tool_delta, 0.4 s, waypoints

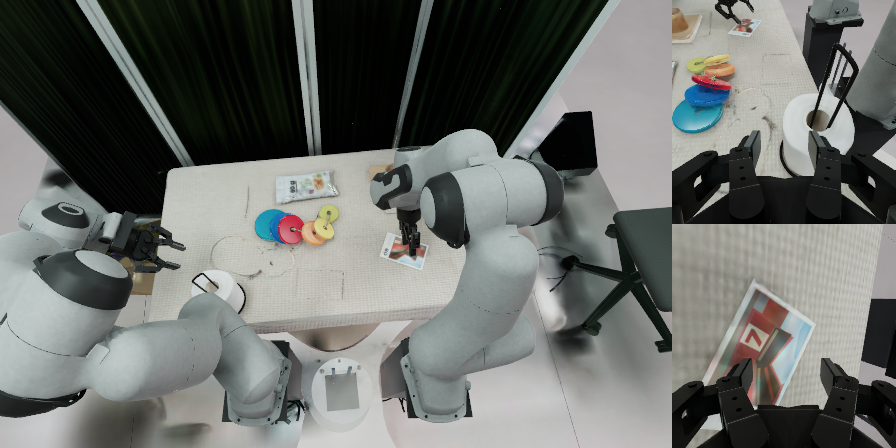R 235 1084 478, 10 84 -53, 16 -54 -83, 60. L -431 915 375, 77 63 -7, -9 0 -100, 44. Camera 1130, 0 89 46, 100 0 0

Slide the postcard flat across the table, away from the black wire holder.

R500558414499500500525 L500500500
